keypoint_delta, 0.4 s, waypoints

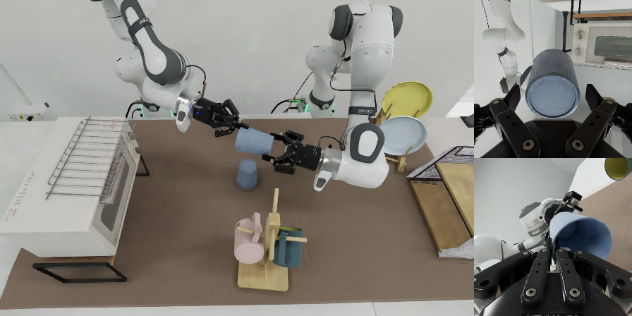R 32 602 578, 91 12 -39, -28 89 -37, 6. L 99 637 535, -94 0 33, -33 1 -94, 88. Camera 916, 1 80 61, 100 -1 0

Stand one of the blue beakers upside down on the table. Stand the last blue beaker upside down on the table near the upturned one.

R500500500498505498502495502 L492499503502497504499500496
